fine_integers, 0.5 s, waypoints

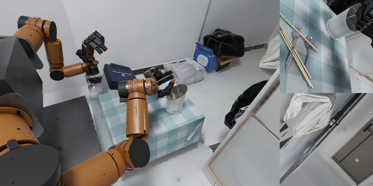R 700 -109 228, 94 -27 21, -27 -96 0, 25, tips -95 -80 142, -88 -103 145, -63 -119 143, -37 -90 42, -19 -109 35. L 340 167 305, 29 -82 -50, 59 -26 77, 84, tips -95 67 155, -127 154 152, -103 174 151, -37 90 43, -19 109 35. Camera 223 -673 794, 30 65 -70, 91 -42 0
70020,-10930,22815,18292,-2507,22670,2505,-9483,-8037,14239,-8797,-10335,14472,-6303,-11882,14305,-3706,-9017,4248,-1891,-10888,3462,34030,16734,30547,19203,8412,-891,8436,-9535,6711,15483,-12695,15392,15250,-10305,17437,15070,-3661,9043,4289,-1877,10939,3471

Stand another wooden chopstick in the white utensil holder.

69553,-11119,26776,18276,-2515,22676,2415,-9487,-8041,14234,-8850,-10405,14489,-6305,-11886,14307,-3698,-9037,4319,-1906,-10917,3475,34025,16720,30551,19200,8404,-881,8388,-9465,6782,15421,-12718,15418,15243,-10360,17501,15053,-3657,9043,4303,-1876,10940,3477
